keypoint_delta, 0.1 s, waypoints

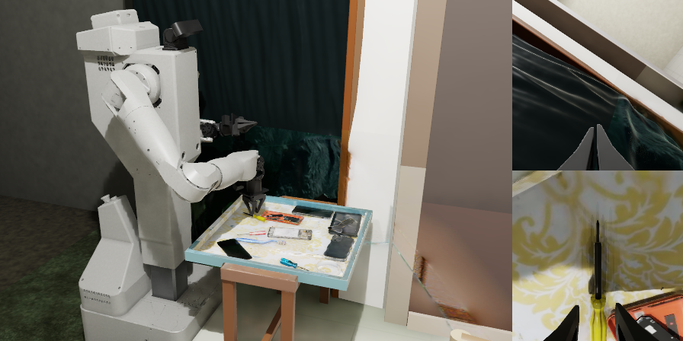R -8 846 1837, 0 100 -2, 70 1 71, 29. L -9 533 2040, 91 -26 -34, 3 83 -56, 3. Camera 877, 0 34 94, 100 0 0

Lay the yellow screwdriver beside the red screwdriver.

R501513500502500502496500496 L500500499501496504501504499
